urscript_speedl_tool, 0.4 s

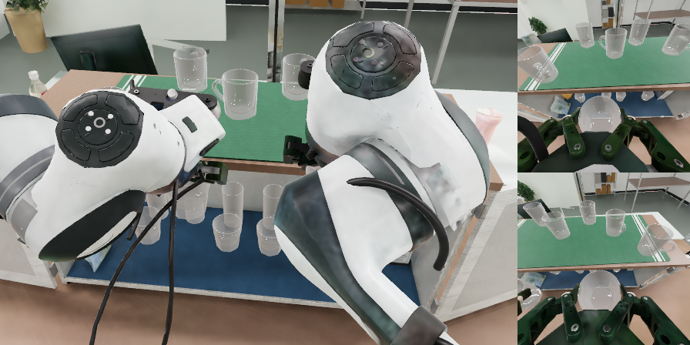R 121 383 518, 10 75 65, 99 -2 -13, 79. L -108 429 550, 7 70 71, 99 2 -12, 80. Camera 903, 1 61 79, 100 -2 0

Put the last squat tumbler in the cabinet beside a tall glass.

speedl(in_tool([-0.083, 0.001, 0.084, -0.01, 0.00, -0.01]), a=5) # right
rq_move(143) # right
speedl(in_tool([-0.087, -0.001, 0.078, 0.03, 0.00, -0.05]), a=5) # left
rq_move(139) # left
